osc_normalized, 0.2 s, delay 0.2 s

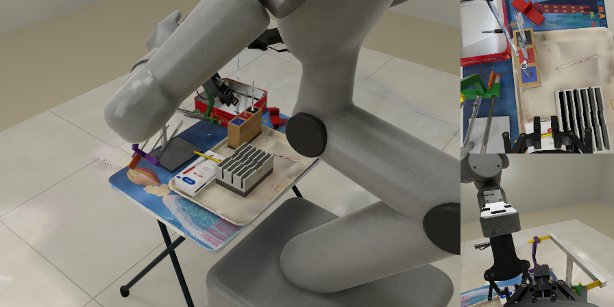R 325 -89 332, 33 94 0, 94 -33 0, 1. L 298 1 210, 1 -51 -86, -100 -1 0, 13. Camera -432 811 860, 53 -60 -61, -75 -66 0

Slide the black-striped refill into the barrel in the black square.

[0.007, -0.007, -0.047, 0.003, 0.003, 0.000, 1.00, 0.000, 0.000, 0.000, 0.000, 0.000, 0.000, 0.60]
